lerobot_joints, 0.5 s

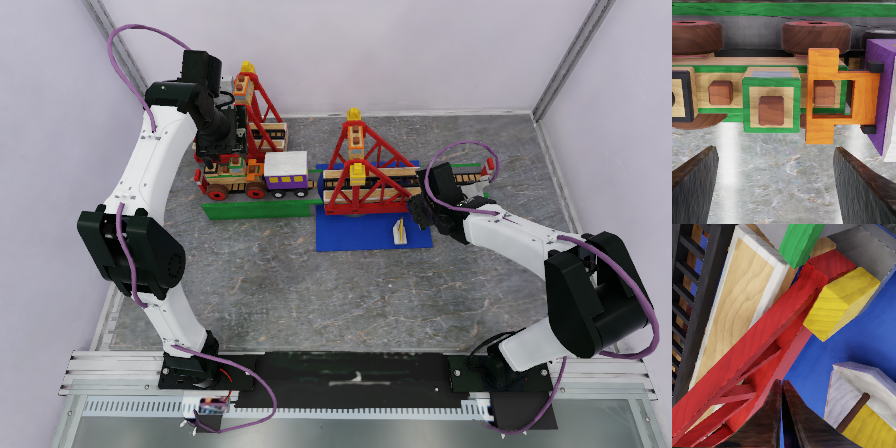R joints 25 89 50 -12 17 90, 368 -151 88, 67 -1 -74, -70 -34 -63, 0. L joints -6 107 110 -64 -3 -8, 427 263 216, 49 1 -87, 3 -100 1, 55. Camera -110 4 850, 49 3 -87, 1 -100 -3
{"right_j1.pos": 24.7, "right_j2.pos": 89.3, "right_j3.pos": 50.1, "right_j4.pos": -12.1, "right_j5.pos": 17.4, "right_j6.pos": 89.6, "right_grip.pos": 0, "left_j1.pos": -6.2, "left_j2.pos": 106.8, "left_j3.pos": 110.4, "left_j4.pos": -63.8, "left_j5.pos": -3.5, "left_j6.pos": -7.5, "left_grip.pos": 64}

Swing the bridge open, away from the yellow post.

{"right_j1.pos": 24.1, "right_j2.pos": 89.4, "right_j3.pos": 51.3, "right_j4.pos": -11.9, "right_j5.pos": 15.5, "right_j6.pos": 88.3, "right_grip.pos": 0, "left_j1.pos": -6.2, "left_j2.pos": 106.8, "left_j3.pos": 110.4, "left_j4.pos": -63.8, "left_j5.pos": -3.5, "left_j6.pos": -7.5, "left_grip.pos": 65}
